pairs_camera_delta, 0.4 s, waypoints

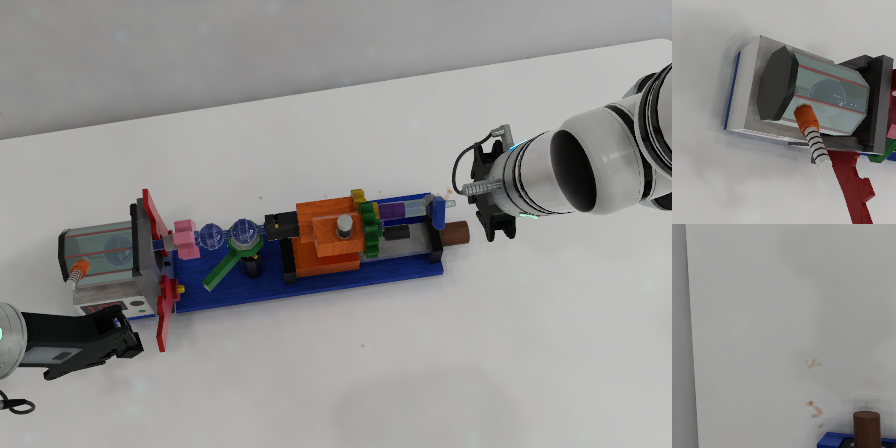R 139 -28 735, -7 4 100, 14 99 -3, 0. L -183 107 664, 43 17 89, 81 -50 -29, 0. Camera 785, 0 -46 -89

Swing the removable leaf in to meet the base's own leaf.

R: position x=-1 y=+0 z=+0 rotation rx=-0.2 ry=-0.6 rz=-0.3 | L: position x=+15 y=+28 z=+12 rotation rx=-3.7 ry=+1.6 rz=-1.3
